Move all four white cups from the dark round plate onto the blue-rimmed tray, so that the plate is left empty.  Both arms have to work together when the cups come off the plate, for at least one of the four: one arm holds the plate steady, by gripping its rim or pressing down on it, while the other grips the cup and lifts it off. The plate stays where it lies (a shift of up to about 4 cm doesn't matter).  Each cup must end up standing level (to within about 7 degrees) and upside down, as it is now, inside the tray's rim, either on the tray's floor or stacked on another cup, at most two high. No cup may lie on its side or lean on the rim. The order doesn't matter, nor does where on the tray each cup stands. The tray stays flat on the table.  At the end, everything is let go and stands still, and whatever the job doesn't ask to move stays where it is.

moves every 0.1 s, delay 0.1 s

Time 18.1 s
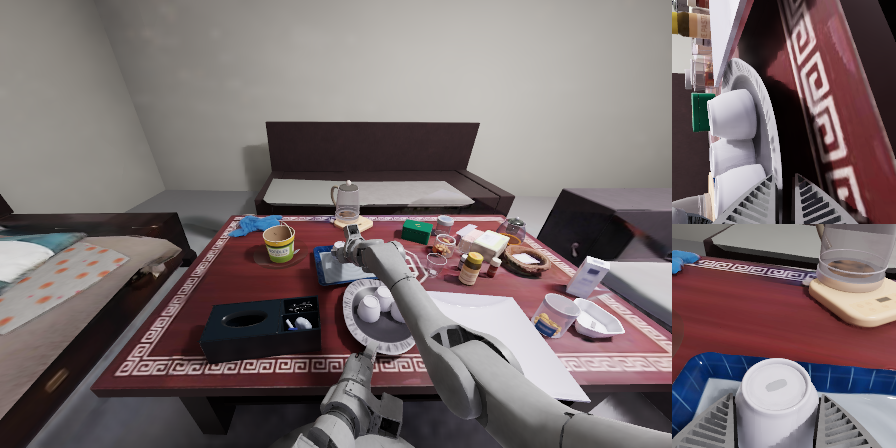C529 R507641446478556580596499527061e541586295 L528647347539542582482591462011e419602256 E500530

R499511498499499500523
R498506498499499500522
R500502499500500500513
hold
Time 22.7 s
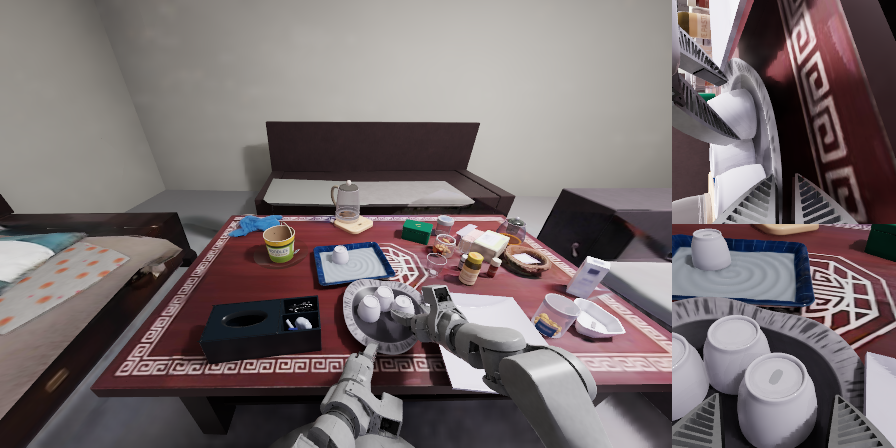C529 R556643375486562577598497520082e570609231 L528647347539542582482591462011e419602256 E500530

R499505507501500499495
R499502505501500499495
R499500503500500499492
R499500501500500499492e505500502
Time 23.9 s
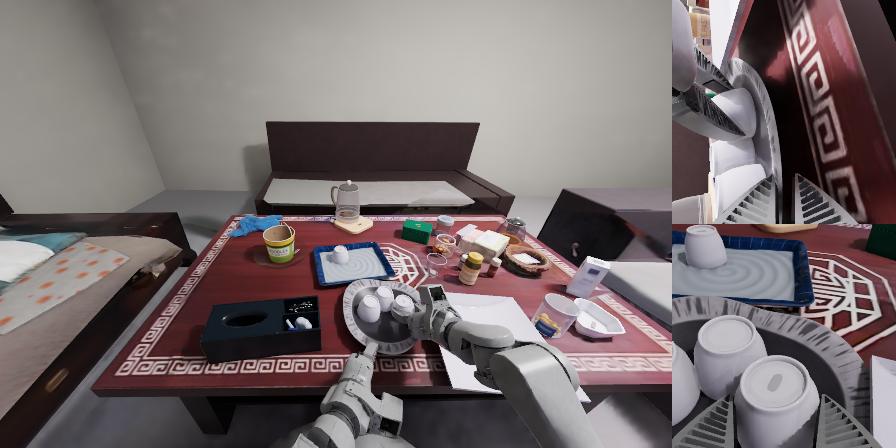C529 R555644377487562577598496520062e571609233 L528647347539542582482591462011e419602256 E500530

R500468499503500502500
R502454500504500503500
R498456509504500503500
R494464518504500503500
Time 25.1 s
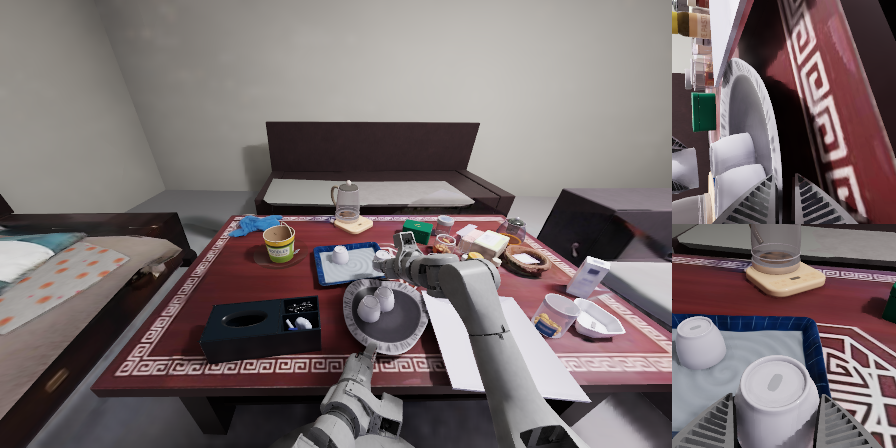C529 R542628416485557581598500518062e561604273 L528647347539542582482591462011e419602256 E500530

R483512562
R482513559e488473541
R486512549
R489509541501501501500
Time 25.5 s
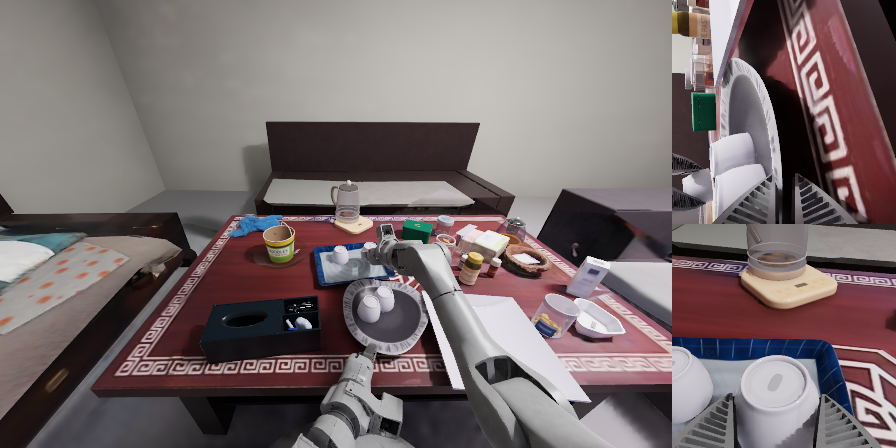C529 R536636439487558581599499516062e555595289 L528647347539542582482591462011e419602256 E500530

R491504528
R493500519
R497497510
R498496504
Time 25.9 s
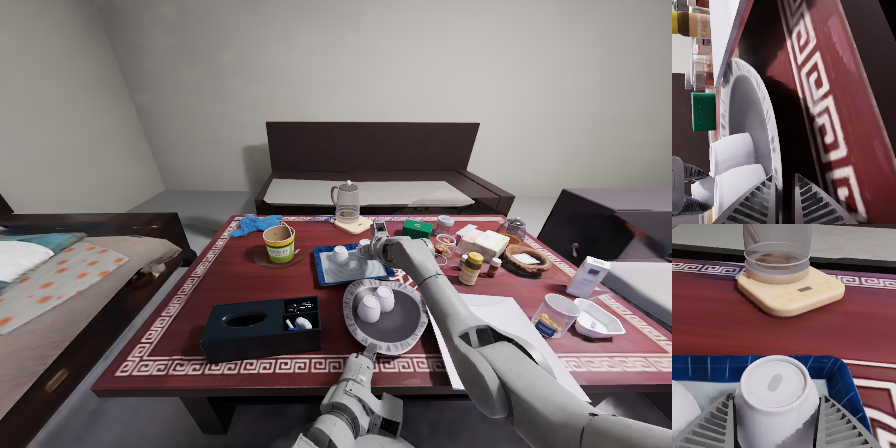C529 R533639449487557581599500515062e552589297 L528647347539542582482591462011e419602256 E500530

R499496502
R500497501
R500497501
R500497501
R500498501
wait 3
R500506500
R500512500
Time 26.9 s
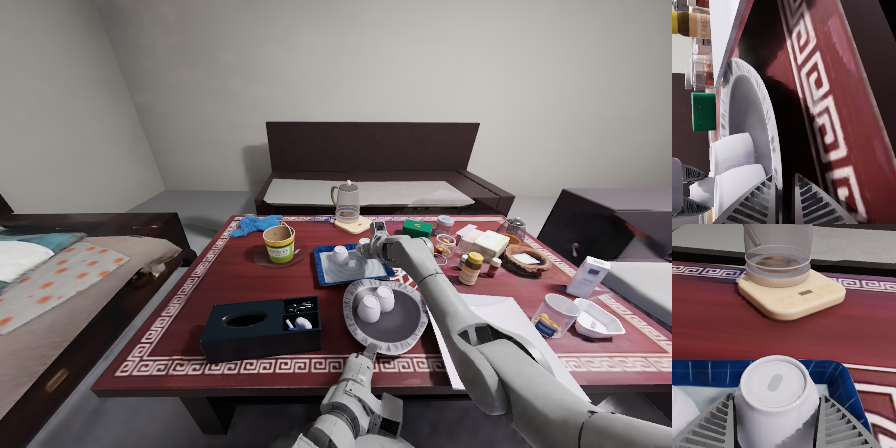C529 R533639450487557581599500516062e552588297 L528647347539542582482591462011e419602256 E500530

R499517499
R499517498500501500500
R499512498500501500522 L500500500500500500518
R499508498500500500522 L500500500500500500518
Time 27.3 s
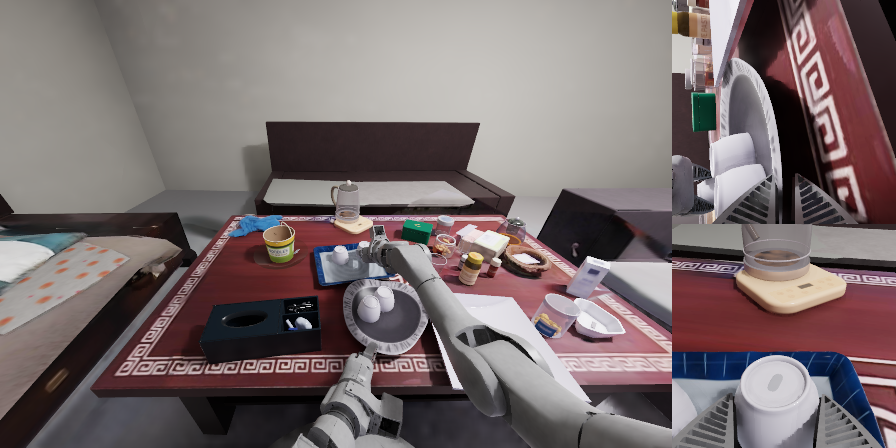C529 R532644450488556582599500515070e551588297 L528647347539542582482591462017e419602256 E500530

R500505499500500500514 L500499500500500500511
R500504498
R500503498
R500503498
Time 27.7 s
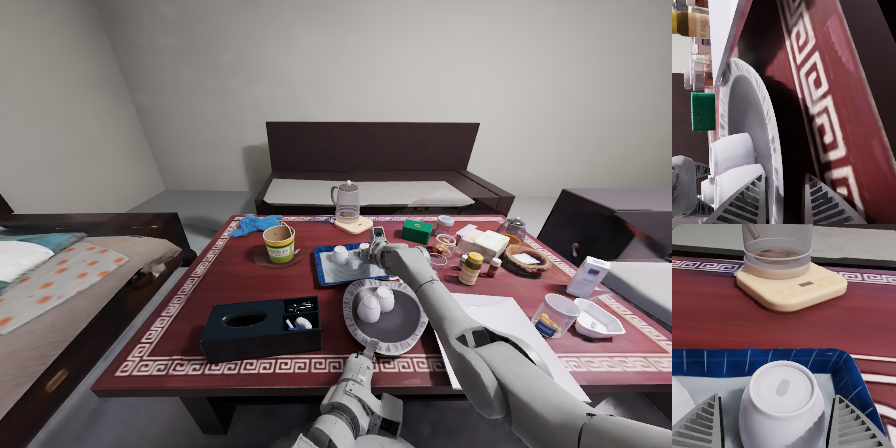C529 R532644450488556582599500515083e551589296 L528647346539542582482591462027e419602256 E500530

R501503498
R500502499
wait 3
R501494495 L497497494
R502489490 L494494488
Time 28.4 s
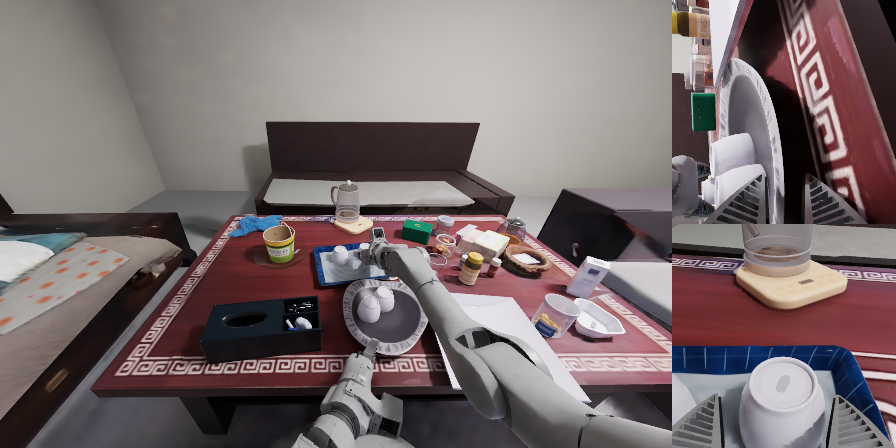C529 R532644449488556582599500515083e551590295 L528646346539542582482591463027e418602255 E500530

R505478475500501500500 L489491477
R508469463499502500500 L485488472
R507469449499504501500 L481487469
R507472442499506501500 L478486470
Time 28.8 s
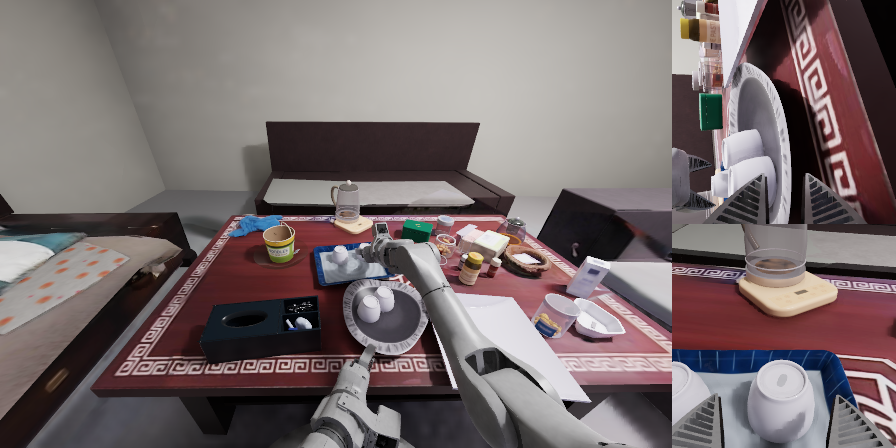C529 R534633439490556582599499513083e552595287 L524641338539541582482591463027e414600251 E500530

R500484435499506501500 L474486472
R495491432500506501500 L472486475
R492500430499506501500 L479491482
R489505429499505501500 L486495488
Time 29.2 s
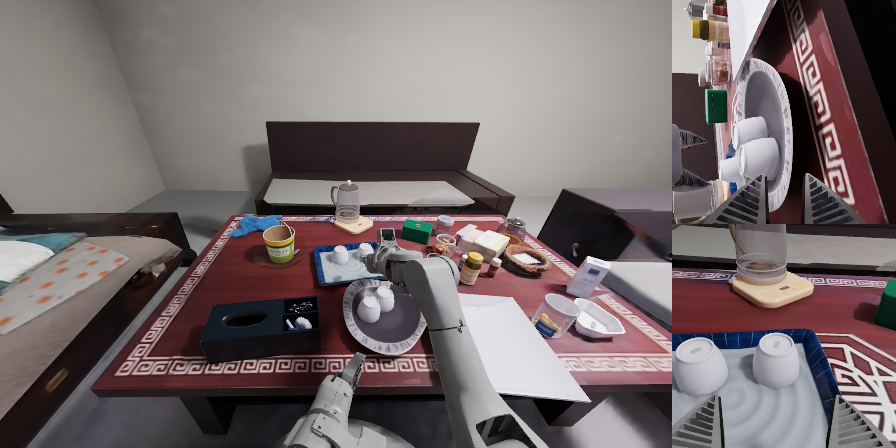C529 R535625414498555583600498503083e546603269 L515634328539542582482591462027e405595245 E500530

R489507430499505501500 L493498494
R490508430499506501500 L497500497
R491507432499506501500
R492506434499506502500
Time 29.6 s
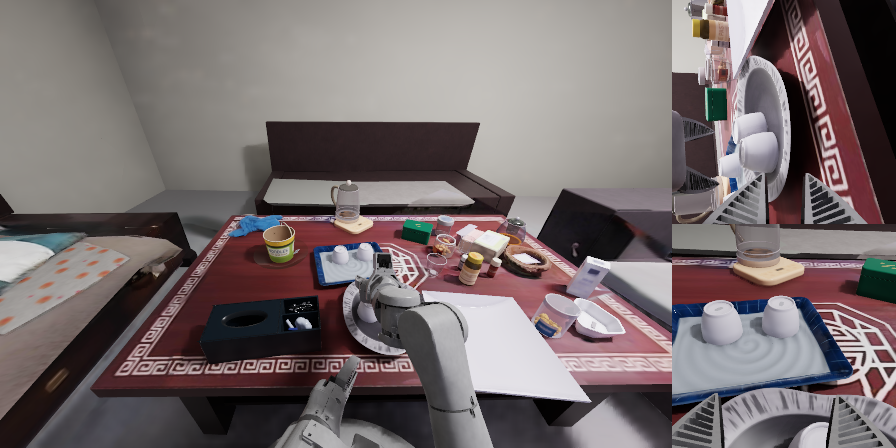C529 R530626383505556583600498495083e540605241 L512633326539542582481591462027e403593244 E500530

R495506445499505501500e503494445
R496506455499504501500e506493455
R496504470
R499502481
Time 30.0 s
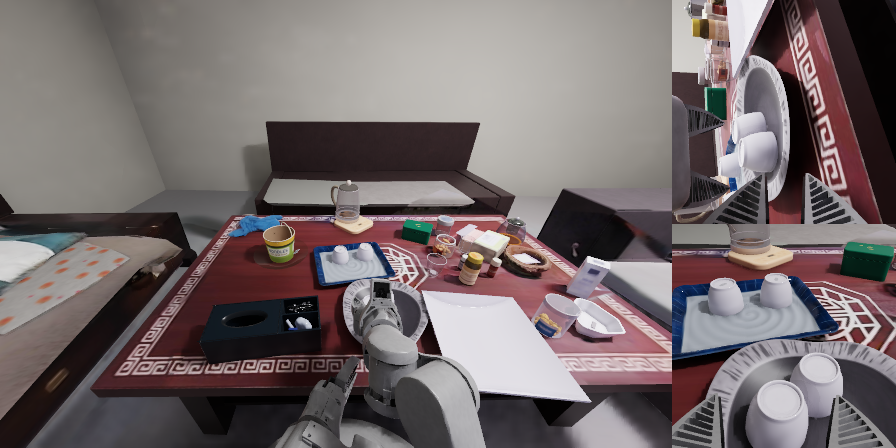C529 R527628367509556582599500490083e539603223 L512633326539542582481591462027e403593244 E500530

R501500491
R501500497
hold
hold
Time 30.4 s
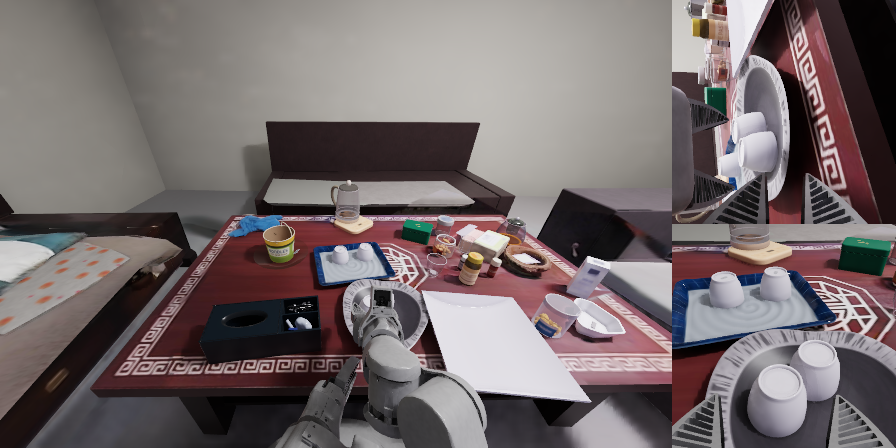C529 R527628363509557582599500489083e540602219 L512633326539542582482591462027e403593244 E500530

hold
R501505505500501501500
R501511509500501503500
R503522518499501505500
R502529525499500507500
R502527524500500505500
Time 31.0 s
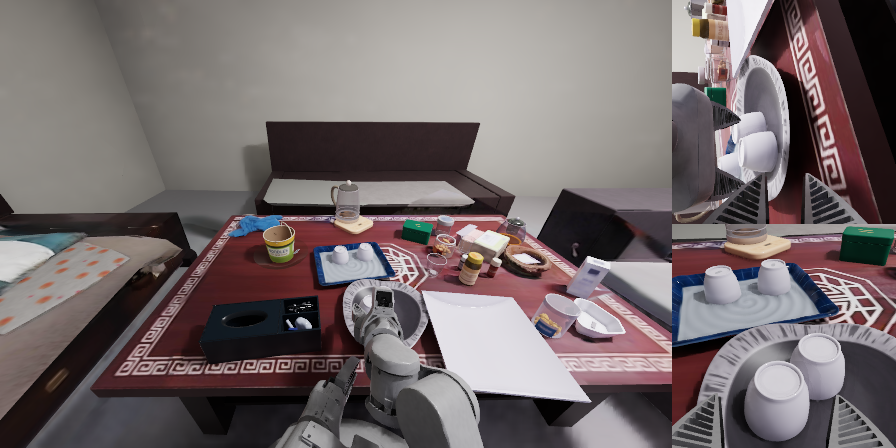C529 R528635368507558581599504488083e540603221 L512633326539542582482591462027e403593244 E500530

R502523521500500503500
R501517515
R501511511
R501506507500500501495
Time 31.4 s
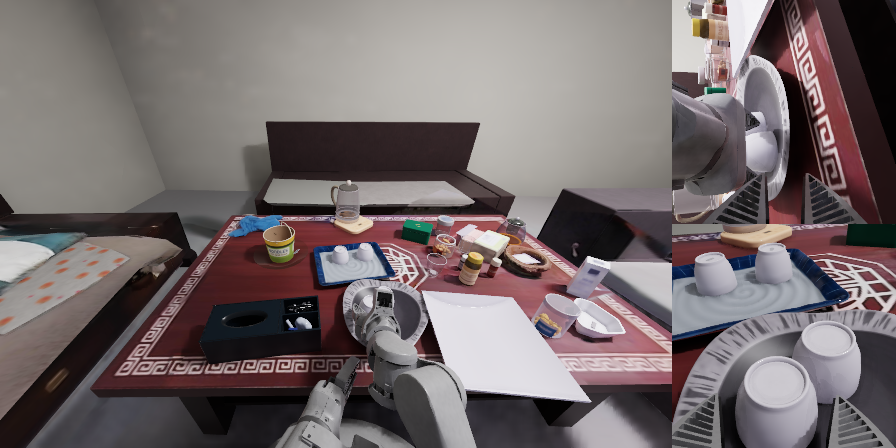C529 R529644375505558581599508489083e541605226 L512633326539542582482591462027e403593244 E500530

R501503505500500501495
R500501503500500500492e506503504
R500501502500500500492e506503503
R500499502501500500492
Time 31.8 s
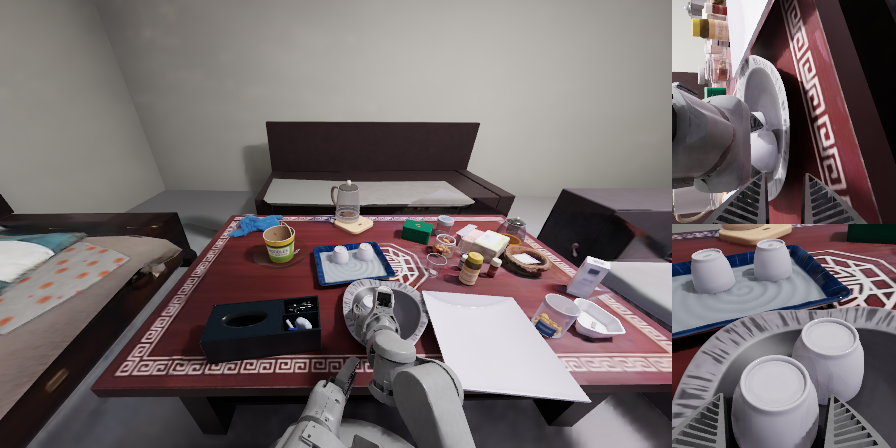C529 R529645376505558581599507488071e542605227 L512633326539542582482591462027e403593244 E500530

R498499501501500501492
R498500500500500501492
R498501499499500501492
R499501500500500500492
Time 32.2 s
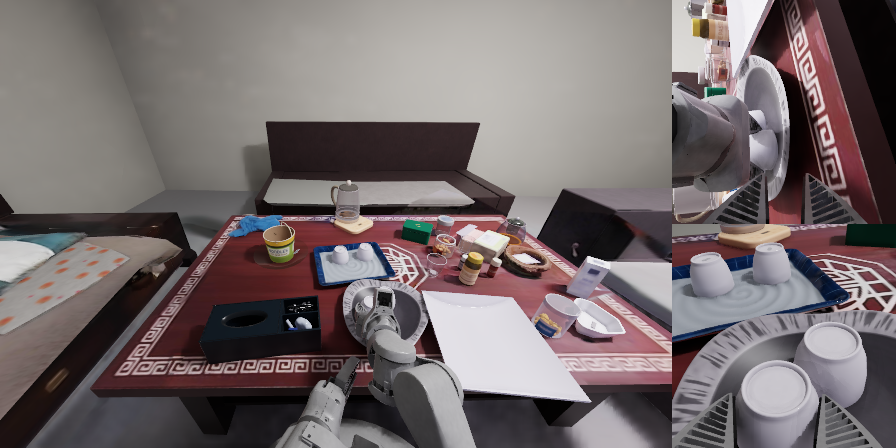C529 R529644377505558581599508488062e543605227 L512633326539542582482591462027e403593244 E500530

R499501500500500500495
R499501500500500500495
R499501499500500500506
R499493499
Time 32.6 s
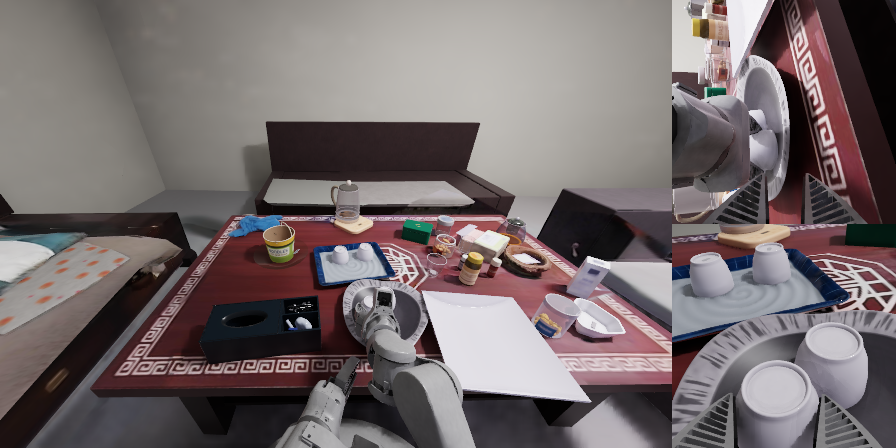C529 R529644377505558582599508488062e542605227 L512633326539542582482591462027e403593244 E500530

R500484499500499498500
R500465500501500496500
R501450502502500494500
R497454513502498495500
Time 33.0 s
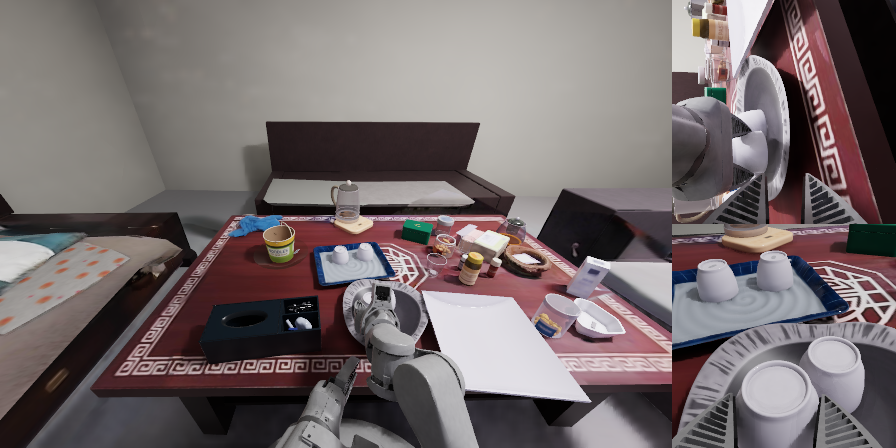C529 R528634375507558581599503489062e540605232 L512633326539542582482591462027e403593244 E500530

R494463523502496496500
R485477541502492498500
R477489554501488499500
R476499562501486499500
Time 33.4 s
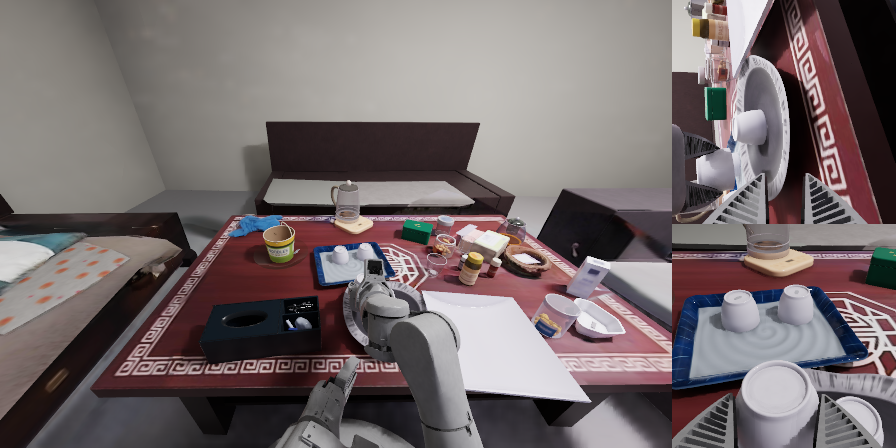C529 R521627389498558582600500502062e540605248 L512633326539542582482591462027e403593244 E500530

R475504565502485499500e531499565
R479510565502487499500e534495559
R484514564503489499500
R484514553502490499500
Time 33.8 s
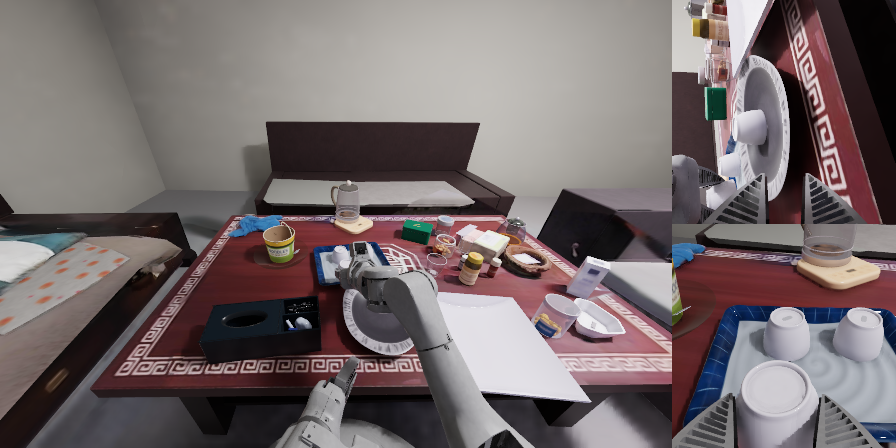C529 R508634412481558580597501523062e549604270 L512633326539542582482591462027e403593244 E500530

R488513544502492499500
R493506531502495500500
R498501521502497500500
R499498511
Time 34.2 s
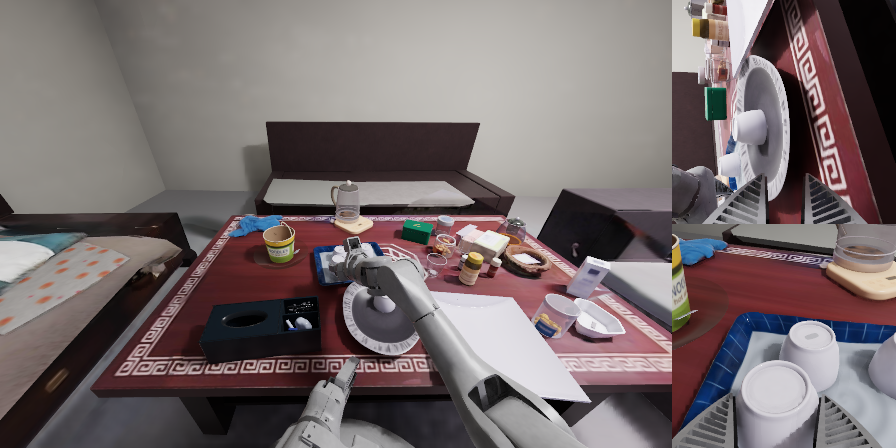C529 R504639424474557578595501531062e554600280 L512633326539542582482591462027e403593244 E500530

R501496506
R501496503
R500496503
R500496503
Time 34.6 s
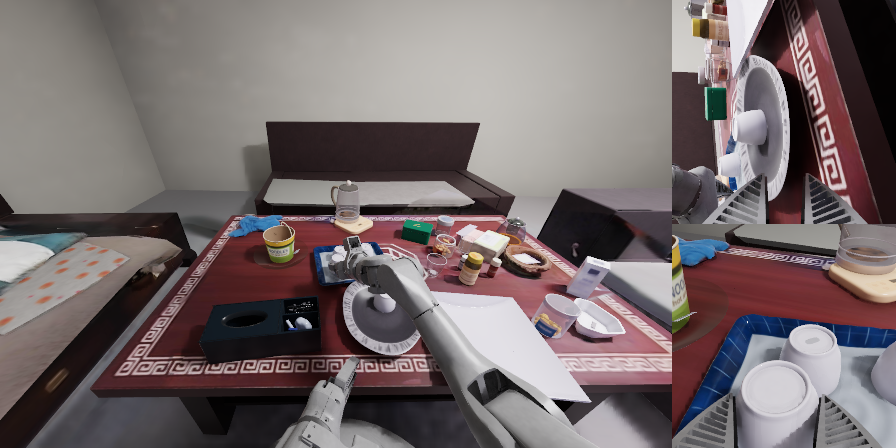C529 R504639425473557578595501532062e554599282 L512633326539542582482591462027e403593244 E500530

R501497502
R501498501
R500498501
hold
R500505500
R500512500
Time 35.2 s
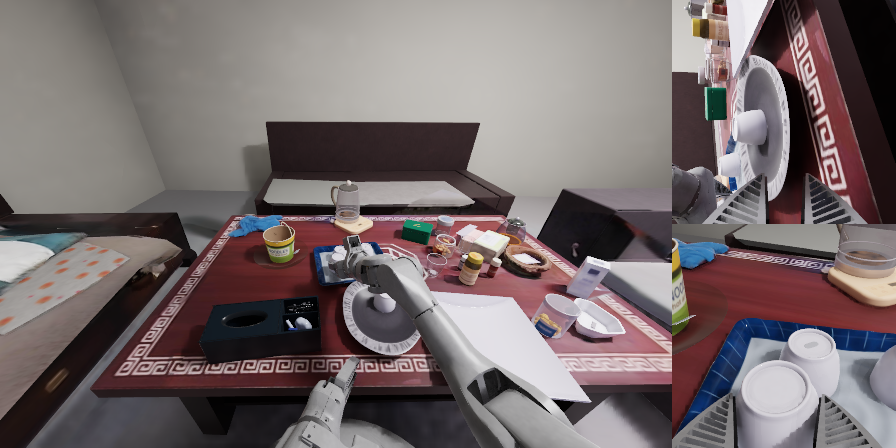C529 R504639426474556578595500532062e554599282 L512633326539542582482591462027e403593244 E500530

R501517499
R501517498
R501512498499500499522
R501508498499500499522
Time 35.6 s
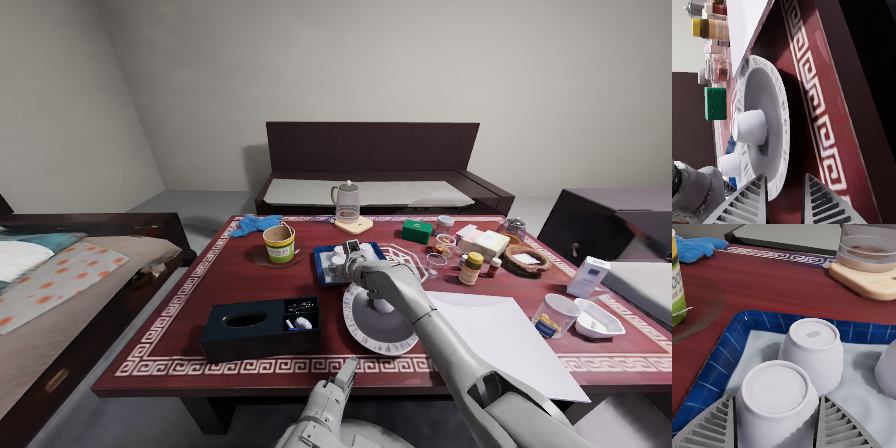C529 R504644426474556578595500532070e554600281 L512633326539542582482591462027e403593244 E500530

R501504499500500500514
R500502500
R501503499
R501504498
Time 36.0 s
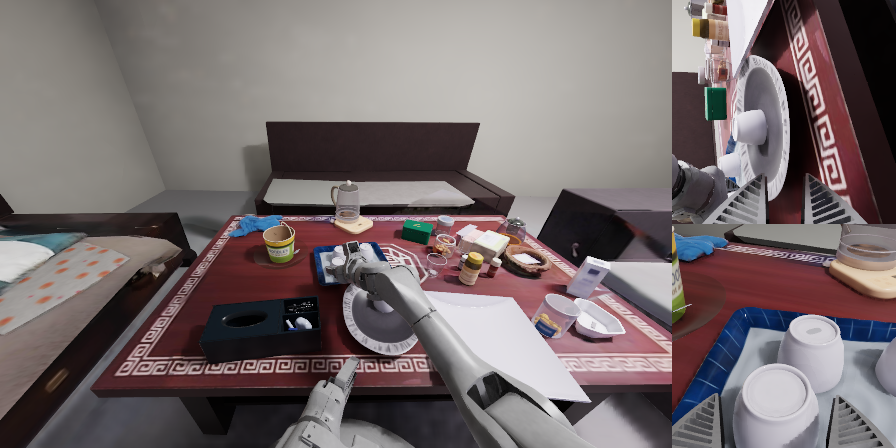C529 R504644426474556579595500532083e555600281 L512633326539542582482591462027e403593244 E500530

R500503498
R500502499
hold
hold
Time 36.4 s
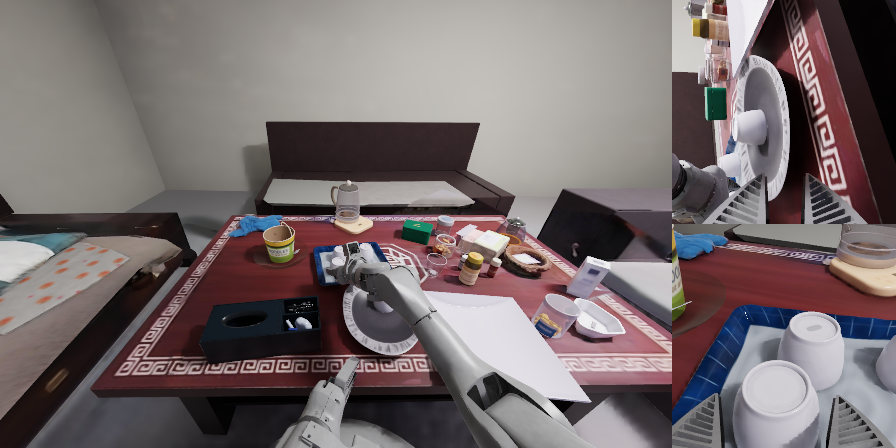C529 R504645426474556579595500532083e555600280 L512633326539542582482591462027e403593244 E500530

hold
R501495495
R503490491
R509479479
R513470469499502500500
R516469459499503500500
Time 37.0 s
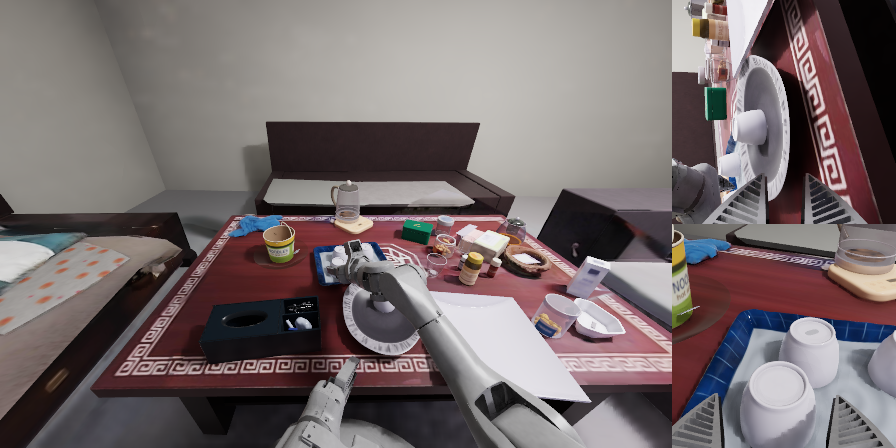C529 R506638420474556579595499532083e556602277 L512633326539542582482591462027e403593244 E500530

R518471452500503501500
R527480449500503501500
R535489448499503501500
R543498451499504500500
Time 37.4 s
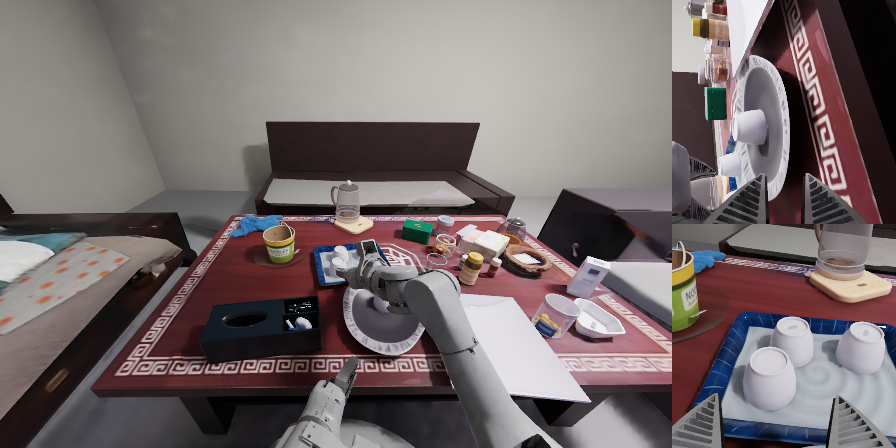C529 R518626400478556580596500527083e559607262 L512633326539542582482591462027e403593244 E500530

R545504453499503500500
R545507455499503500500e531505456
R544508457499503499500
R538506466
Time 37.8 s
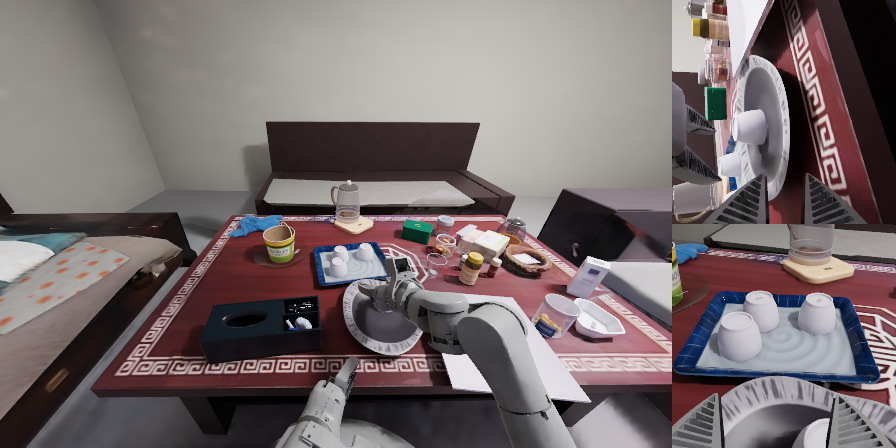C529 R533627384482556581597500522083e567610247 L512633326539542582482591462027e403593244 E500530

R528505472499502500500
R518503481
R511501488e517496486
R505499495e515497494
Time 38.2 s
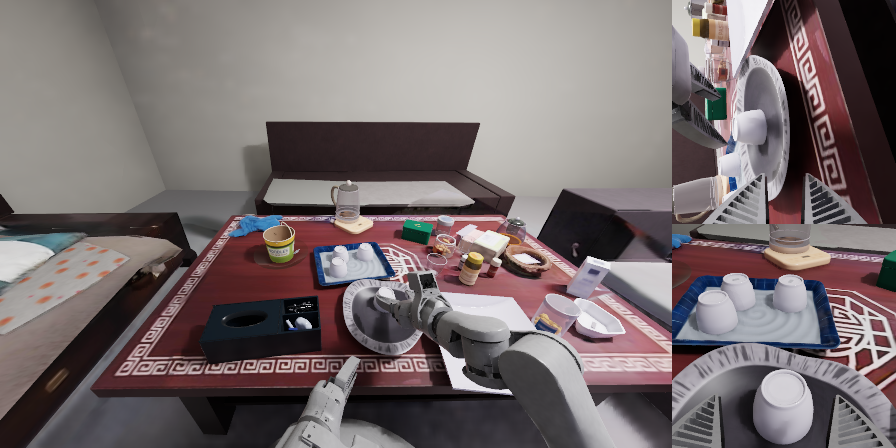C529 R544629375484557581598500520083e573609236 L512633326539542582482591462027e403593244 E500530

R505499499
R502498500
R501498500
R501498501
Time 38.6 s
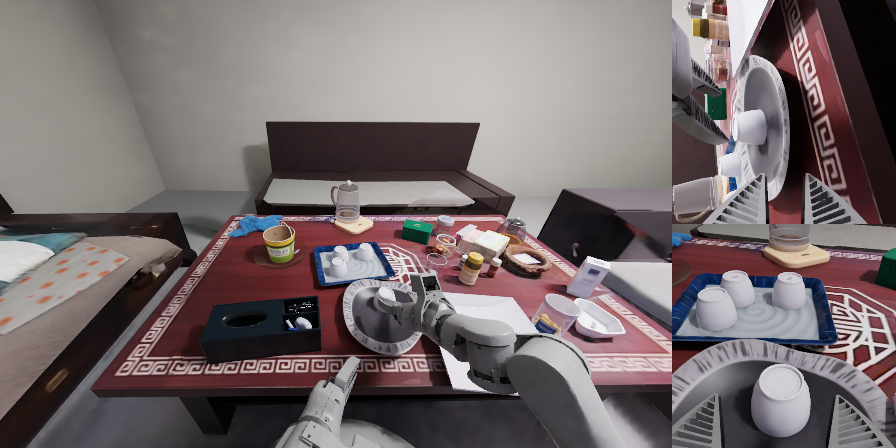C529 R545629374484557581598499520083e576609234 L512633326539542582482591462027e403593244 E500530

R501498501
R501498501
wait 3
R500505505
R499510509
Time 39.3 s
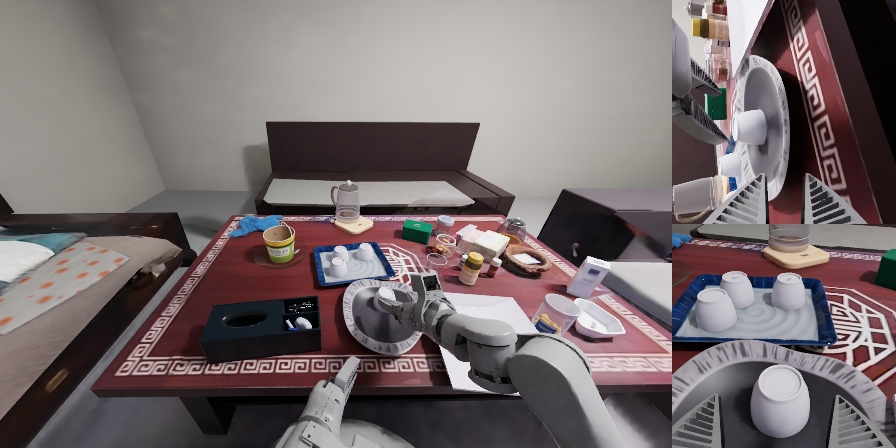C529 R545629375484556581598500519083e577609235 L512633326539542582482591462027e403593244 E500530

R497522516
R497530523500500501500
R498530523
R498525520e506499512
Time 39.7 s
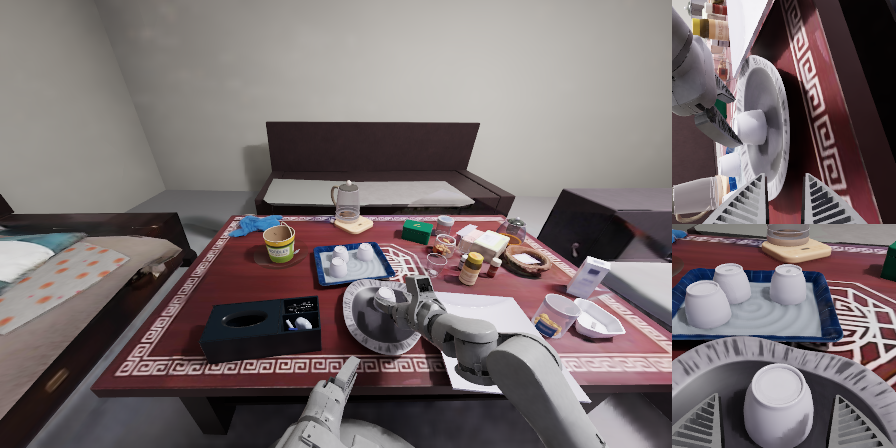C529 R544639382483556581598501519083e579608237 L512633326539542582482591462027e403593244 E500530

R497517514e505500510
R498512510
R497508505499499500495
R498505503499499500495
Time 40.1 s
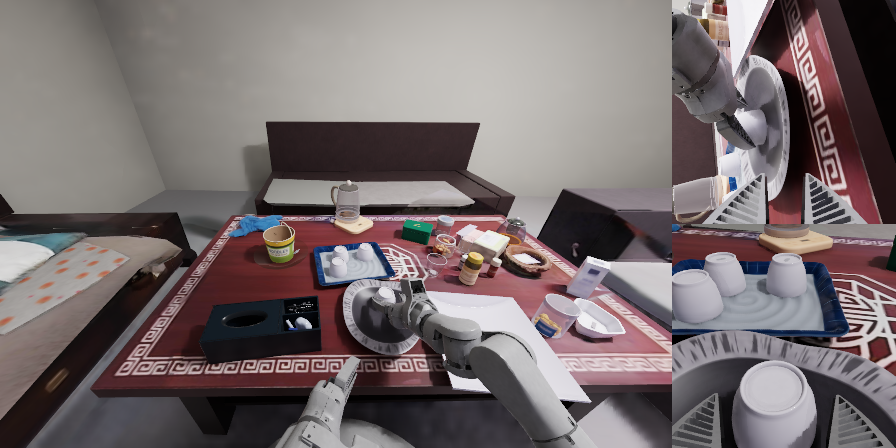C529 R544644387483556581598501519081e580608240 L512633326539542582482591462027e403593244 E500530

R498504501500500500492
R498503499500500500492
R498503498500500499492
R499503498499500499492
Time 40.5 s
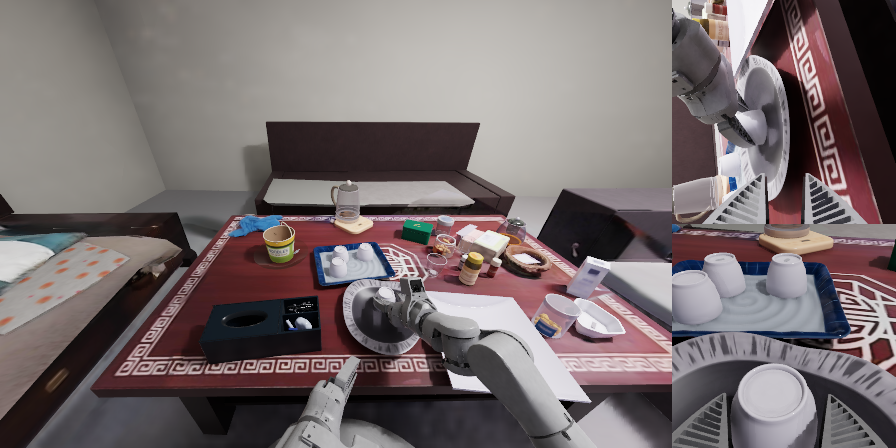C529 R543644388483556581598501519070e580608241 L512633326539542582482591462027e403593244 E500530

R498503498499499500492
R499501499500499500492
R500500500500500500492
R501501500500500500495
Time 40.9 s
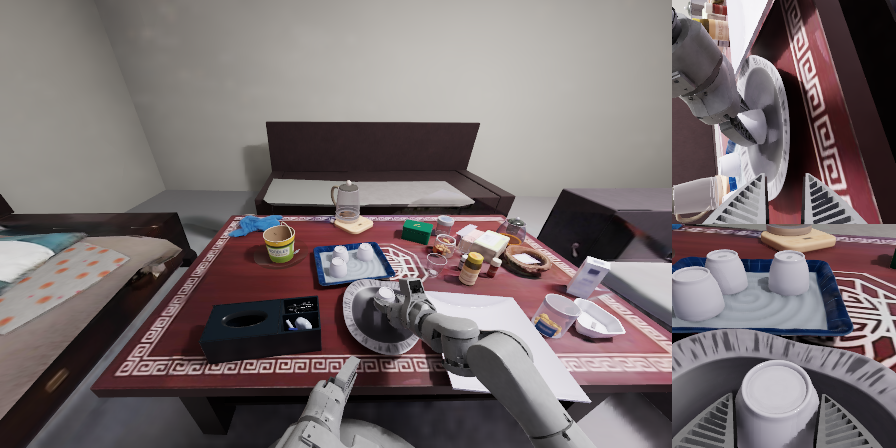C529 R543645387483556581598501520062e580608241 L512633326539542582482591462027e403593244 E500530

R500501500500500500495
R500500500500500500506
R501493499
R501486498
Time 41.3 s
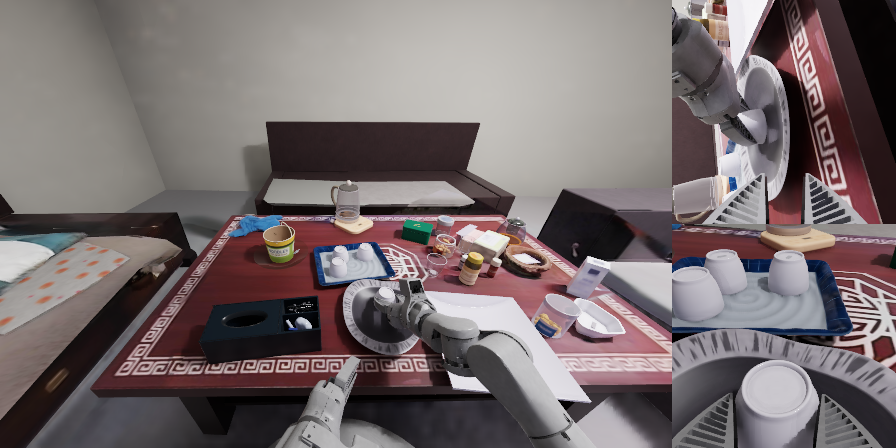C529 R543645387483557581598501520062e579608242 L512633326539542582482591462027e403593244 E500530

R499474504501500499500
R497466510
R493471525
R489480537501501500500
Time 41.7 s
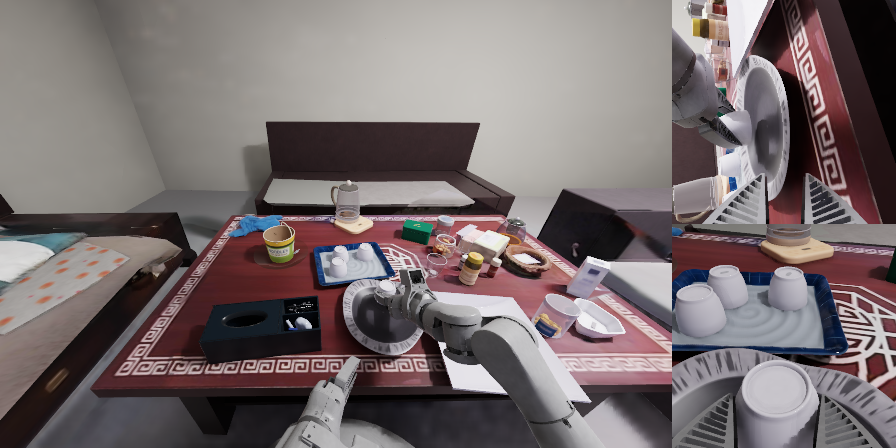C529 R543635391484557581598500520062e576608249 L512633326539542582482591462027e403593244 E500530

R483491551
R481496561
R483499564501501500500
R483501563
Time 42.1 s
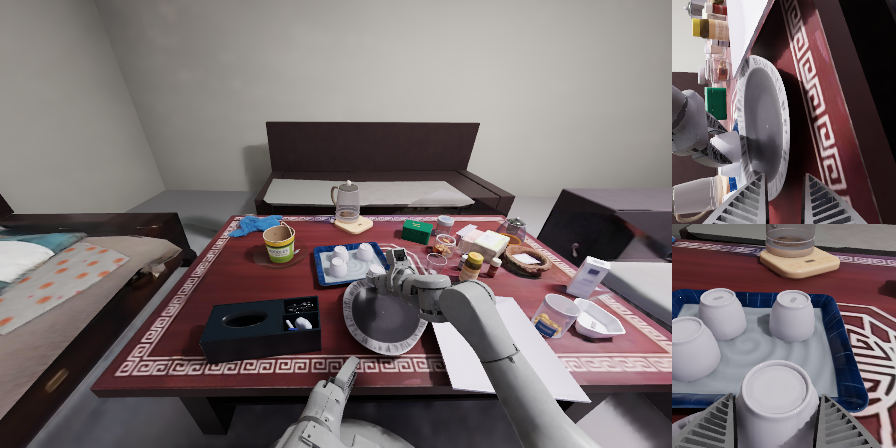C529 R536636411485558580598499519062e570606267 L512633326539542582482591462027e403593244 E500530

R485502552
R489500543502501500500
R492499528
R494498518
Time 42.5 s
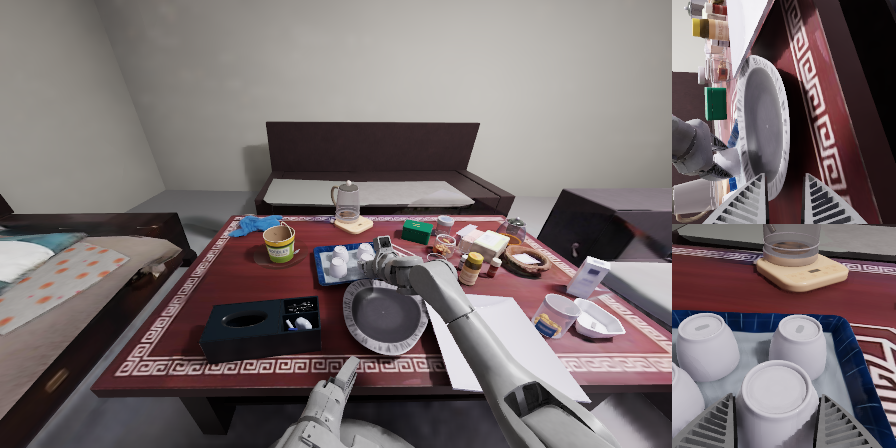C529 R532639427486557581598499518062e565601280 L512633326539542582482591462027e403593244 E500530

R497498509
R498497504
R499497502
R499498502
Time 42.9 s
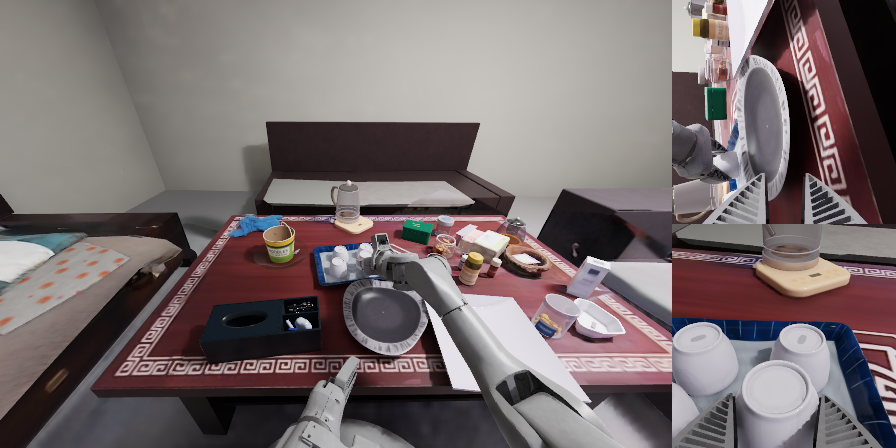C529 R531639430486557581598499518062e564600282 L512633326539542582482591462027e403593244 E500530

hold
hold
hold
R499505500
R499511500
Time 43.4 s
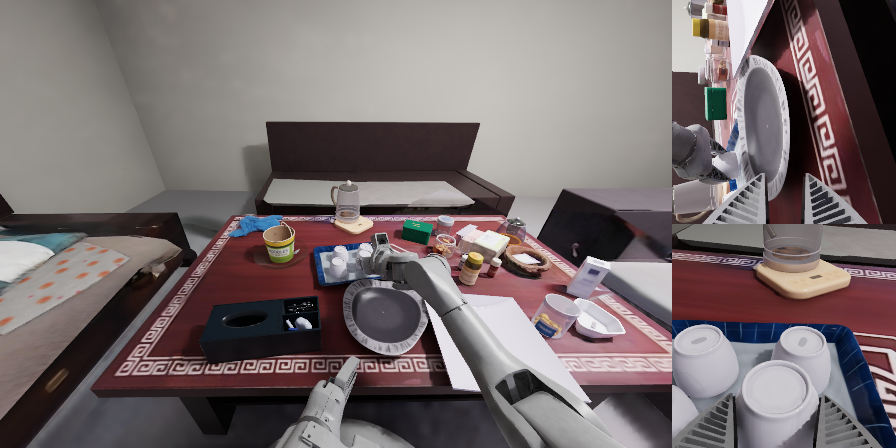C529 R530639431486556581598499518062e564600282 L512633326539542582482591462027e403593244 E500530

R500515499
R501515499
R501511499499501501522
R501507499499501501522
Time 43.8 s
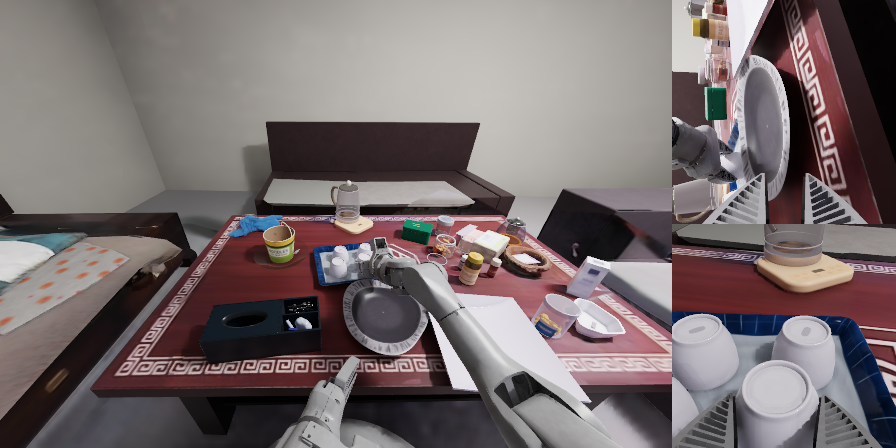C529 R530643431486556581598499518066e564600282 L512633326539542582482591462027e403593244 E500530

R501504499500500500514
R502502499
R502503498
R501502498
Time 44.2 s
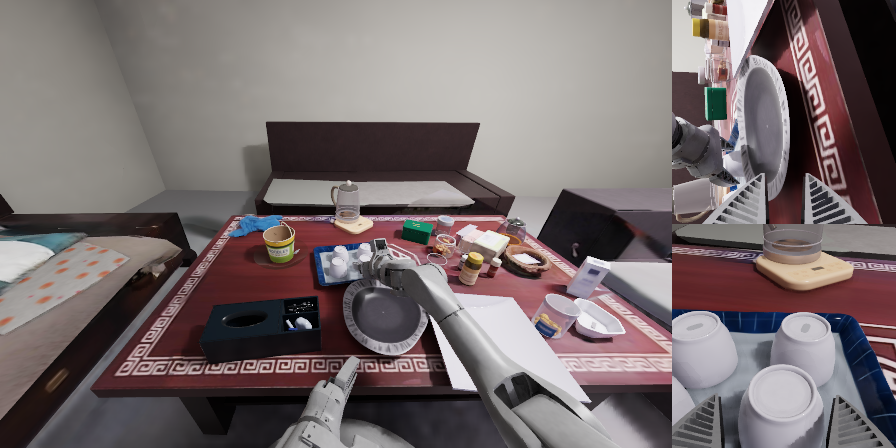C529 R530644431486556582598500518083e564600281 L512633326539542582482591462027e403593244 E500530

R500502499
R500501499
hold
hold
R501495496
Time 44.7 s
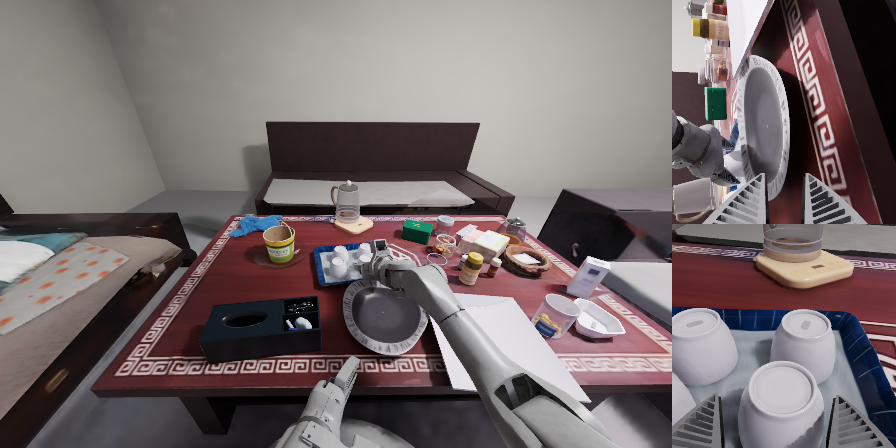C529 R530644430486556581598500518083e564601281 L512633326539542582482591462027e403593244 E500530

R502490492
R505480480
R507471470
R507468462
